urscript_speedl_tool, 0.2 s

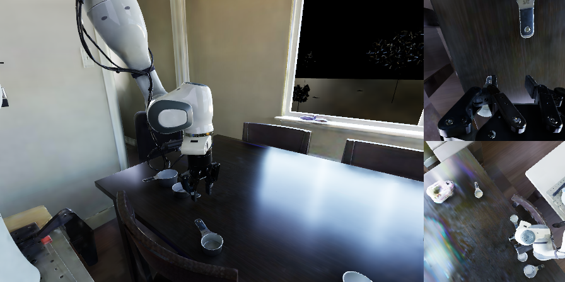R -40 381 565, 1 100 -1, 79 0 61, 51. Camera 478, 0 33 94, 100 1 0

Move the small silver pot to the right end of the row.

speedl(in_tool([-0.064, -0.028, 0.007, 0.01, -0.01, 0.19]), a=5)
rq_move(107)
